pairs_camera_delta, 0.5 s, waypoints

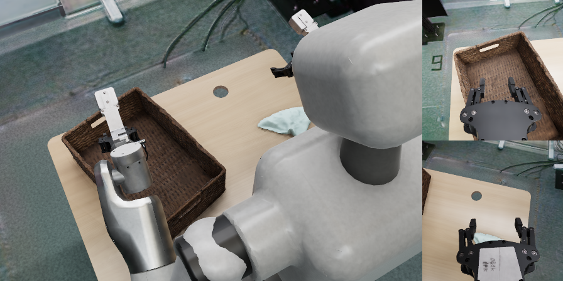R 196 -204 1157, -49 -17 85, 74 -60 30, 70. L -224 -14 1045, -31 -27 91, 92 -33 22, 43. Camera 1100, -2 -53 -84

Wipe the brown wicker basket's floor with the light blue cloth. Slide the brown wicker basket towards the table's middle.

R: position x=+0 y=+62 z=+58 rotation rx=-8.0 ry=-3.2 rz=-31.1 | L: position x=-43 y=+91 z=+19 rotation rx=-8.7 ry=-3.4 rz=-17.9 grip=-1
